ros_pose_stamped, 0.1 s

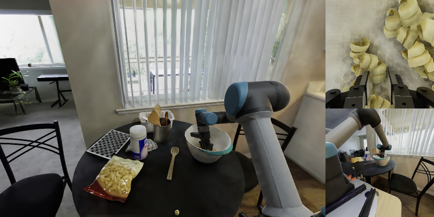R 617 16 34, -42 -4 -91, 90 8 -42, 21. Camera -97 527 744, 88 -25 -41, -27 -96 0
pose: {position: {x: 0.6166, y: 0.0158, z: 0.0340}, orientation: {x: -0.657, y: -0.722, z: 0.161, w: 0.145}}
gripper: {position: 0.0214}

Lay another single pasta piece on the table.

pose: {position: {x: 0.6168, y: 0.0154, z: 0.0348}, orientation: {x: -0.655, y: -0.724, z: 0.162, w: 0.144}}
gripper: {position: 0.0157}
